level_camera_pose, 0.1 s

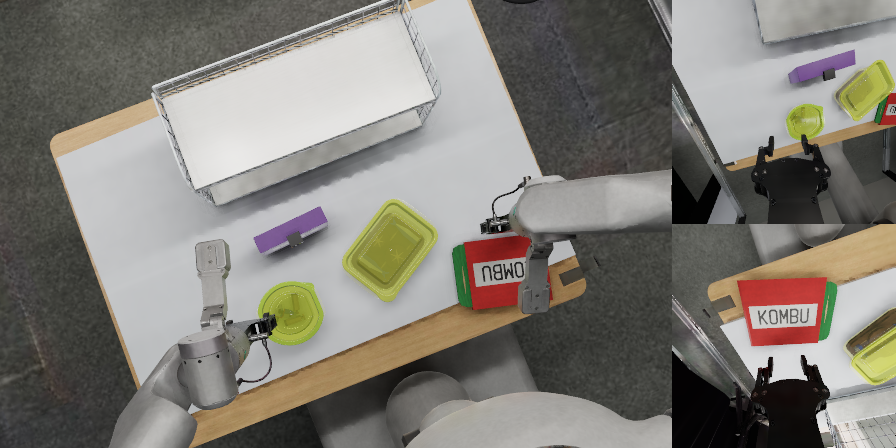R 288 1326 100, -1 100 -1, -99 -1 -13, 51. L -133 1232 -57, 7 98 17, 97 -11 20, 51. Camera 1378, 0 100 8, 100 0 0
R572831275499600499401499487051 L467808236507598517597489520051

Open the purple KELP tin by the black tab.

R572831275499600499401499488050 L461806235513596524599485508052
